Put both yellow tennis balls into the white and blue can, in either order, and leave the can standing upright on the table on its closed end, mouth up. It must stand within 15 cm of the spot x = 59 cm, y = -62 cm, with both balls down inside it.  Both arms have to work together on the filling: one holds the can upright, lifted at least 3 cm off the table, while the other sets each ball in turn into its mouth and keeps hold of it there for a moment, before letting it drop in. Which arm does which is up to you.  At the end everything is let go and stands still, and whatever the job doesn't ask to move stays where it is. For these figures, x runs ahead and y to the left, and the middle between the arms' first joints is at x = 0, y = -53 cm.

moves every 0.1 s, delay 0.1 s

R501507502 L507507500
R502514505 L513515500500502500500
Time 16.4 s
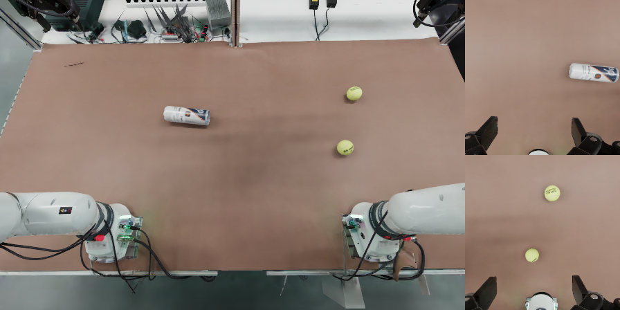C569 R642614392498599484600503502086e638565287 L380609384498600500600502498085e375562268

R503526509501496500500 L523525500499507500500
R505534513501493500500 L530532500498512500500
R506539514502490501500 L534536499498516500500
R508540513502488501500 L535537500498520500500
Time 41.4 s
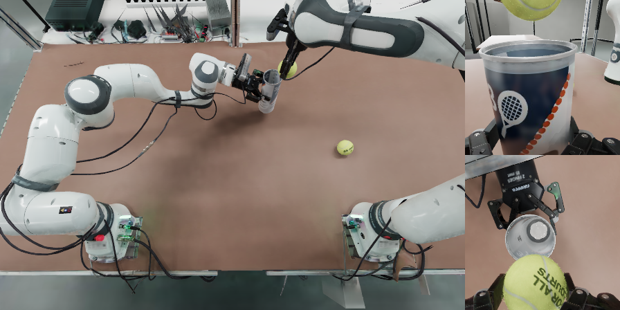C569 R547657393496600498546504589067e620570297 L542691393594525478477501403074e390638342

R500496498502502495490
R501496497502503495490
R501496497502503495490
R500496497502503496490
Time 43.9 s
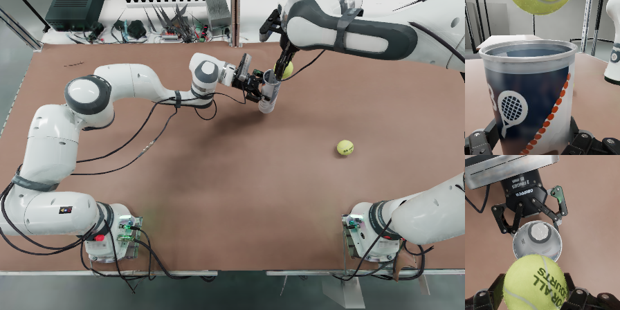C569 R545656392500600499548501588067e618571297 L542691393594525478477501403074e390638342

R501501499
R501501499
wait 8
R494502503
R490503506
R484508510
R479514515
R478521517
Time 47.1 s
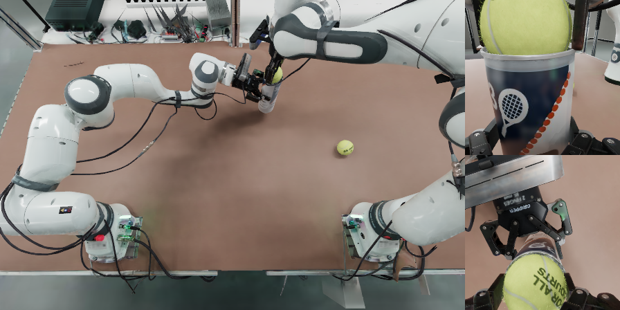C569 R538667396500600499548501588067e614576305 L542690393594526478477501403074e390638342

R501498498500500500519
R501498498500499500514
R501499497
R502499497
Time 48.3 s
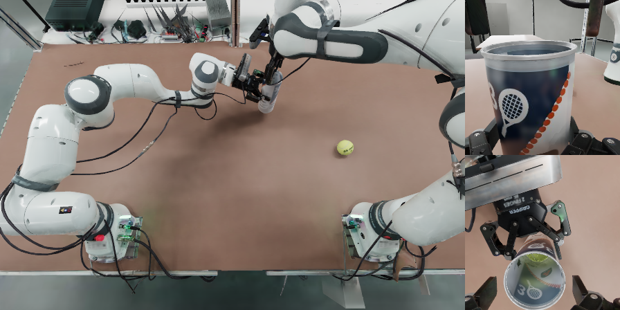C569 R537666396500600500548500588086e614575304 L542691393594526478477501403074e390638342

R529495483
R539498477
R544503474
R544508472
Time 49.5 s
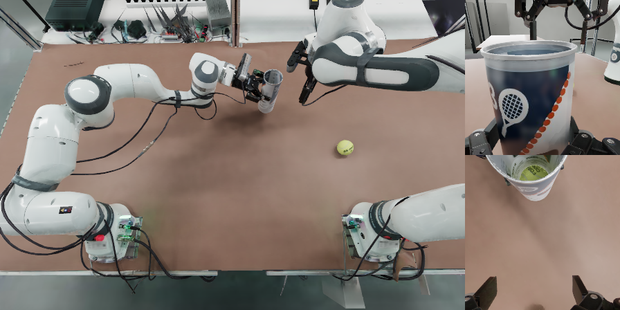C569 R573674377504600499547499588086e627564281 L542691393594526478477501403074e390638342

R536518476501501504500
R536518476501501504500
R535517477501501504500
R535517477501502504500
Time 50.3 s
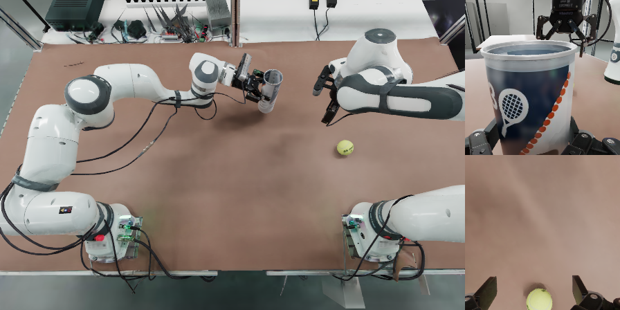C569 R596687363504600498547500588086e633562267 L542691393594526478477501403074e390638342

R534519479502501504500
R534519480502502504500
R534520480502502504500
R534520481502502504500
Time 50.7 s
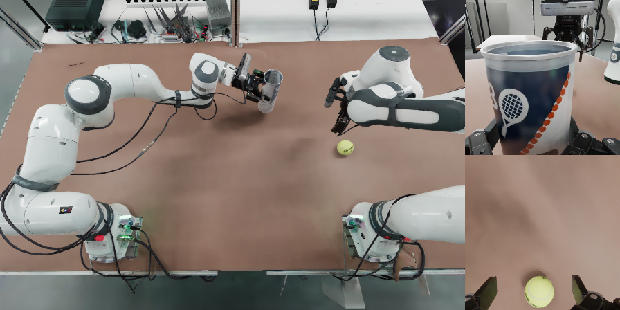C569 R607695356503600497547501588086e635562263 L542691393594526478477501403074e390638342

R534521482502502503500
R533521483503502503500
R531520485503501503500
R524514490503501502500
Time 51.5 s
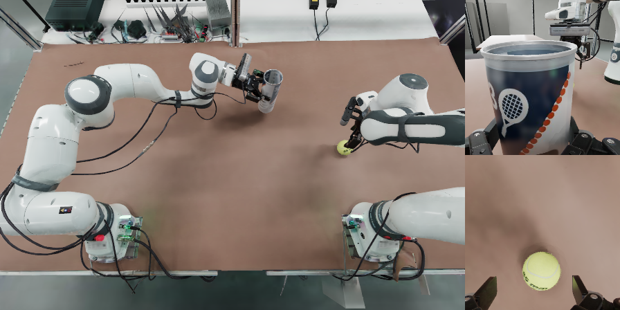C569 R622707346500600497547502588086e637562261 L542691393594526478477501403074e390638342

R514507500
R512506502
R511506503
R511507503
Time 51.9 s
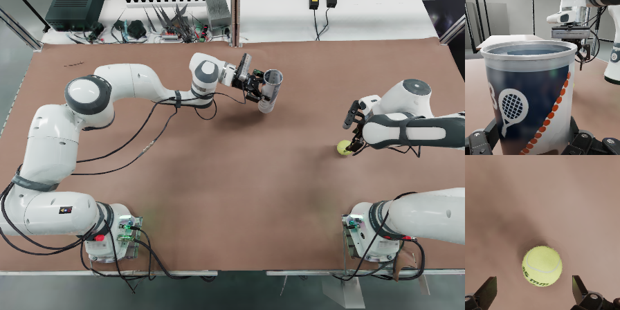C569 R625709344500600498547502588086e637562261 L542691393594526478477501403074e390638342

R511507503
R511508503
R510506505
R508505506
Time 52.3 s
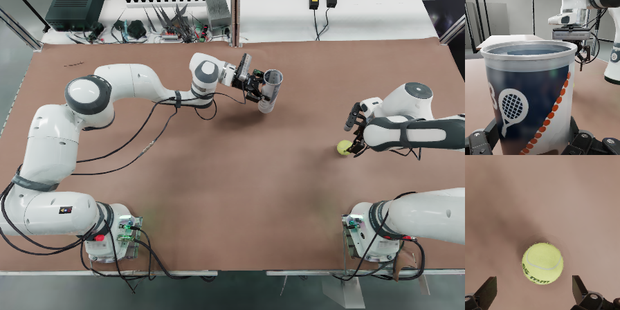C569 R626710343499600498548502588086e637562261 L542691393594526478477501403074e390638342

R507504507
R506503507
R506503507
R506503507
R506503506
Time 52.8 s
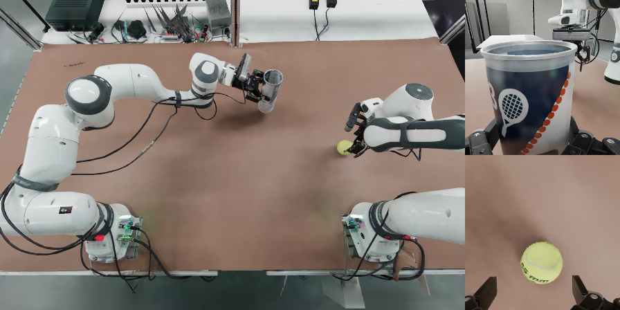C569 R627710344500600499548501588086e637562262 L542691393594526478477501403074e390638342

R504503505
R502501504
R500500503
R499498503
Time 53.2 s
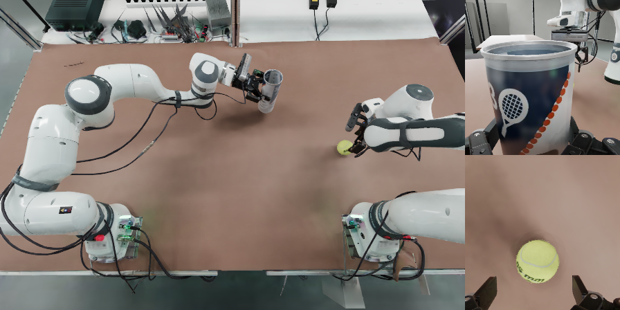C569 R628712345500600500548500588086e637562263 L542691393594526478477501403074e390638342

R499498502
hold
hold
hold
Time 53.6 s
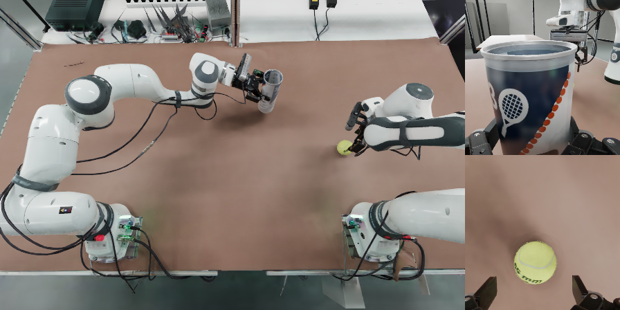C569 R628711345500600500548500588086e637562266 L542691393594526478477501403074e390638342

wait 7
R498514500
R496529502
R495535503
R495542503
R495544503
R495538504
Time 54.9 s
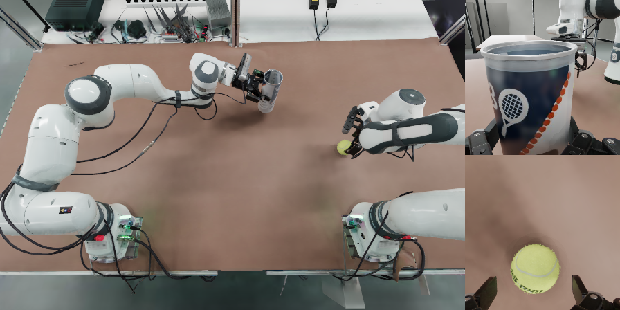C569 R628721345500600499548501588086e635563276 L542691393594526478477501403074e390638342

R495533505
R495522505
R496512505
R496505505
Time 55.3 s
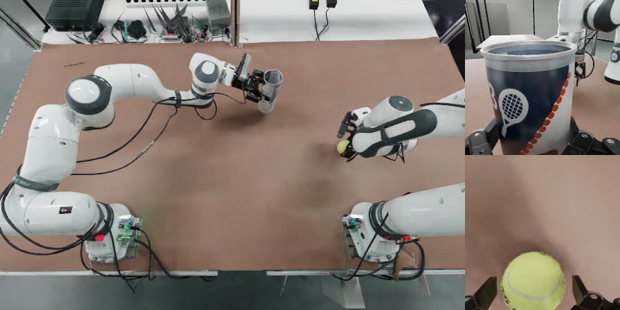C569 R628729345500600497548502588086e634565288 L542691393594526478477501403074e390638342

R496500505
R496499504502501500460
R496499503502501500460
R496500502502501500460
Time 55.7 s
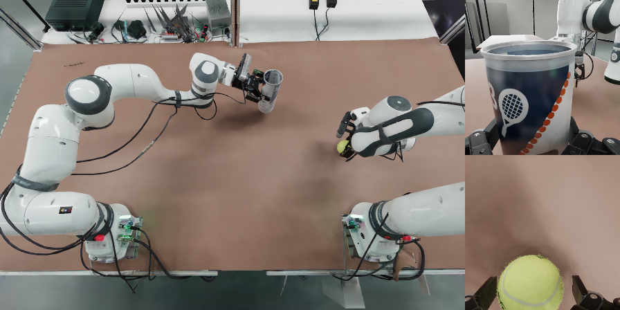C569 R627729346500600498547502588070e634566290 L542691393594526478477501403074e390638342

R497500501501501500460
R498501499501501500460
R499501498500501500460
R500501498500501500460
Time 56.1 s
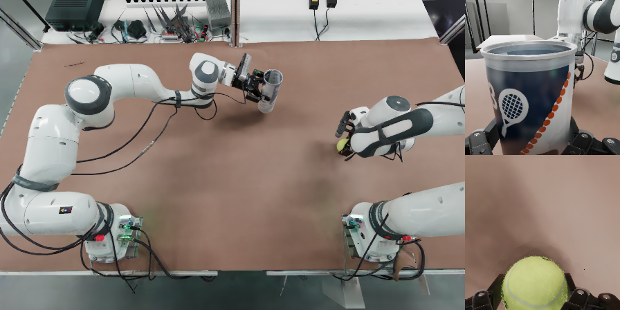C569 R627729347500600499547500588068e634566290 L542691393594526478477501403074e390638342

R501501498
R501501498
hold
hold
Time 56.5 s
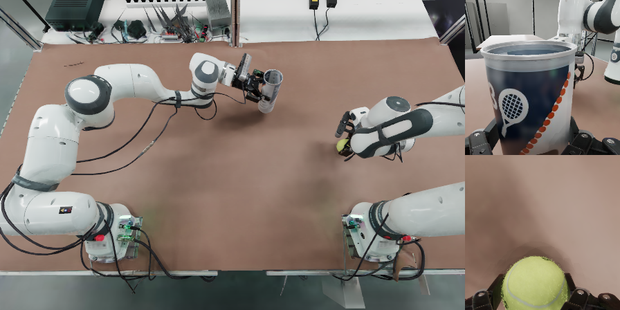C569 R627729346500600499548500588068e634565288 L542691393594526478477501403074e390638342

R500491499
R499481500
R493460503
R487439507
R477424513
R470417517
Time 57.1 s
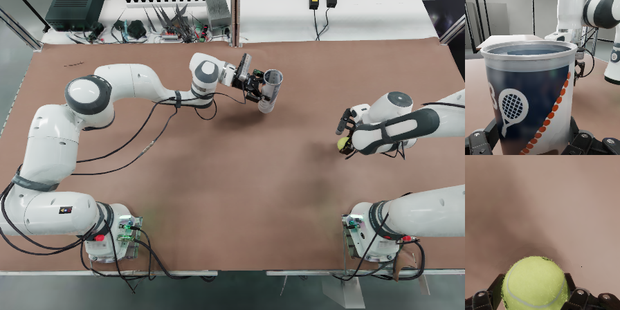C569 R624720348500600498548502588068e635564279 L542691393594526478477501403074e390638342

R464419518
R460425519
R455433520
R452438522
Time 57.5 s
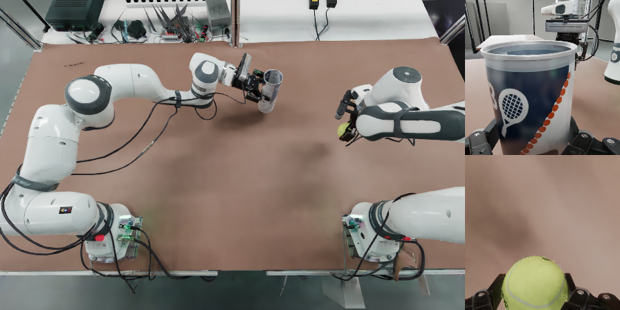C569 R614699355502600501548498588068e636562262 L542691393594526478477501403074e390638342

R448443524
R445445526497500503490
R442447527497500503490
R439450528497500503490
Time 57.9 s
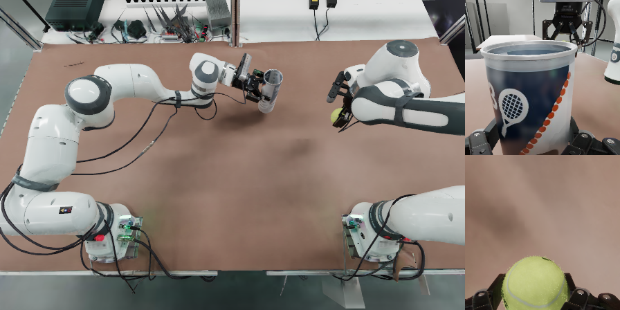C569 R601683362503600503547496588068e635562260 L542691393594526478477501403074e390638342

R437455530496501503490
R435459531495501503490
R440466529494500503490
R444471527494500503490
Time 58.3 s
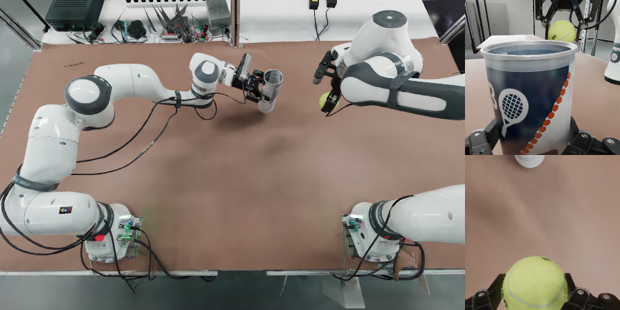C569 R585670371502600504548495588068e633562266 L542691393594526478477501403074e390638342

R449475525494500503490
R451476523495500502490
R452476523495499502490
R453476522496499501490
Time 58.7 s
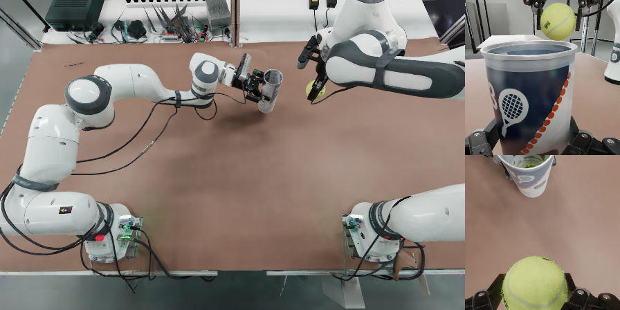C569 R571665378501600503549497587068e629563276 L542691393594526478477501403074e390638342

R453478523496499501490
R454480524497499500490
R456482524497499499490
R467486519497499499490
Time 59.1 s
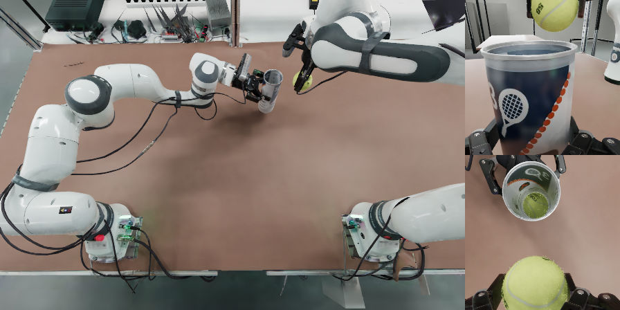C569 R559660384499600502549498587068e625565284 L542691393594526478477501403074e390638342

R471488517497499499490
R475489515497499499490
R477488513497499499490
R480489510497498500490
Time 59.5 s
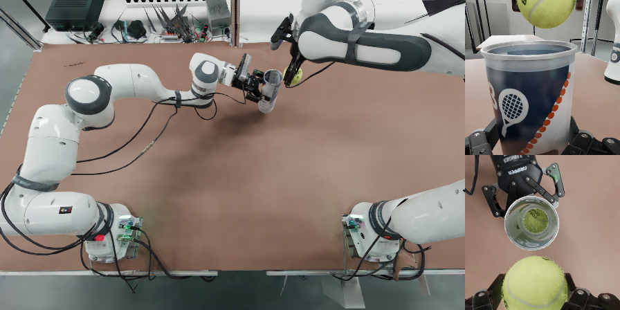C569 R551659389500600502549499587068e621568292 L542691393594526478477501403074e390638342

R482490508497498500490
R485491506497498499490
R487491505
R487491504
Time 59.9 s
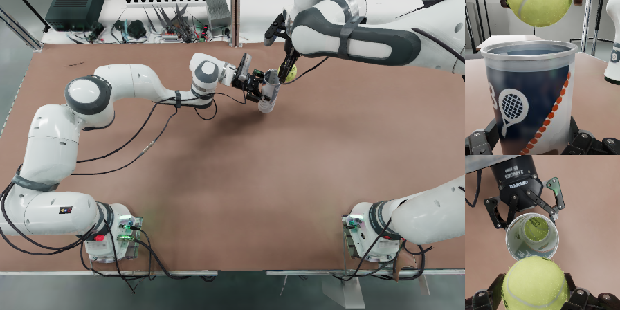C569 R547659392500600501549499587068e619570295 L542691393594526478477501403074e390638342

R487491504
R490491503
R491492503
R491492503
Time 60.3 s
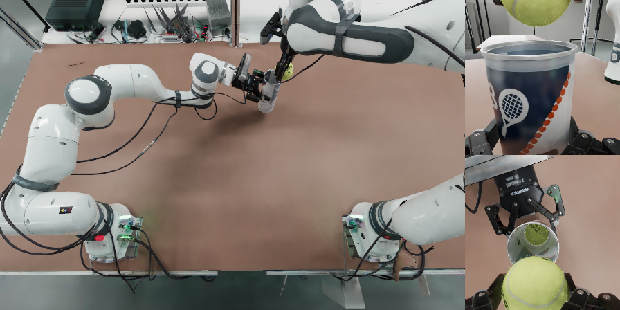C569 R545659393500600501549499587068e618571298 L542691393594525478477501403074e390638342

R493492501
R494492500
R496492499
R497491498
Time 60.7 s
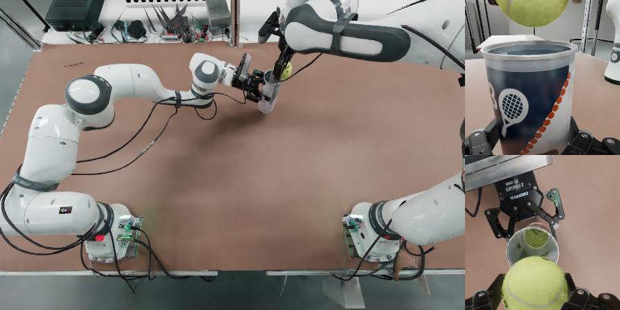C569 R544659394500600501549499587068e617572299 L542691393594525478477501403074e390638342

R498491498
R498491498
R497492499
R498496500
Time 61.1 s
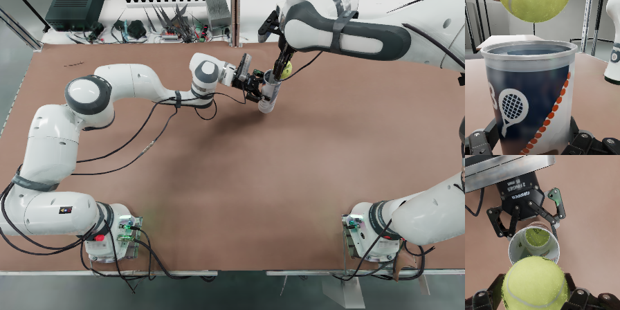C569 R543657393500600500548500587068e617572299 L542691393594525478477501403074e390638342

hold
hold
hold
hold
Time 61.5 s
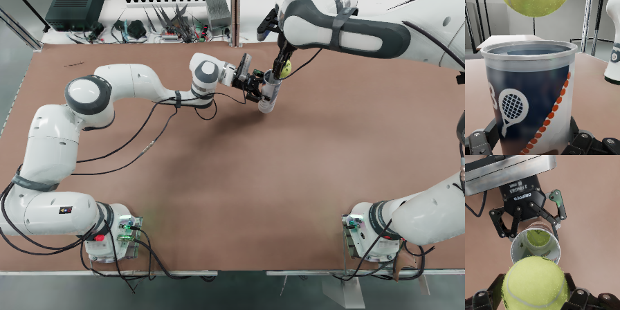C569 R543657393501600499548501588068e617572300 L542691393594526478477501403074e390638342

hold
hold
hold
hold
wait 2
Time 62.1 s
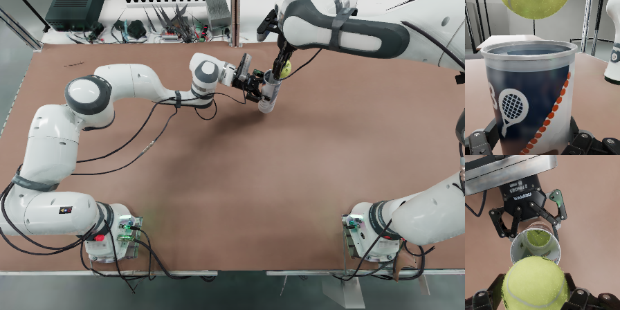C569 R543657393501600499548501588068e617572300 L542691393594525478477501403074e390638342

hold
hold
hold
hold
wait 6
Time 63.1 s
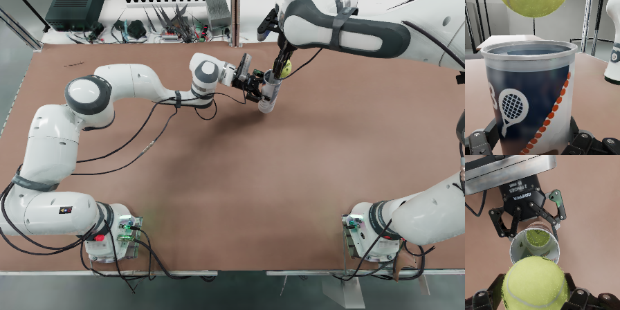C569 R543657394500600499548501588068e617572300 L542691393594525478477501403074e390638342

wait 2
R495503501
R490505503
R487511504
R485516506
R485519509
R486520510
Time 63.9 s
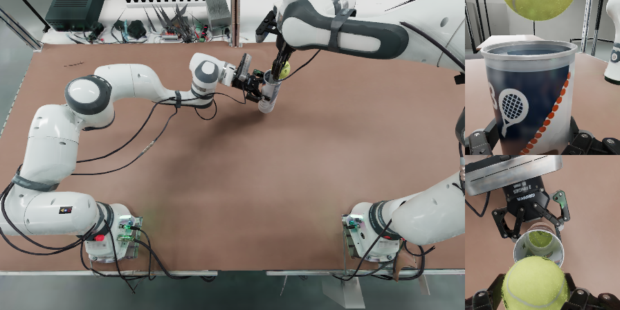C569 R542659393501600498547502588068e616573301 L542691393594525478477501403074e390638342

R487519511
R488516510
R489515509
R490511508502502500490
